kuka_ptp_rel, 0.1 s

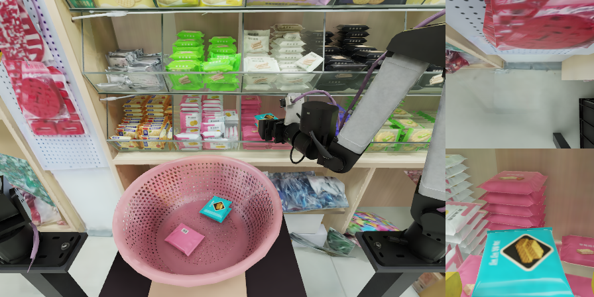R joints 46 104 25 73 28 3, 340 -164 120, 95 29 -9, 29 -96 -1, 76. L joints 41 90 110 -88 17 37, 271 571 307, 47 1 -88, 1 -100 -1, 94. Camera -246 -7 415, 83 0 -56, 0 -100 -1

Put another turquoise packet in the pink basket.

R: PTP_REL {A1 -0.33, A2 0.42, A3 0.57, A4 -0.37, A5 -0.56, A6 0.14}
R: GRIP(75.3)
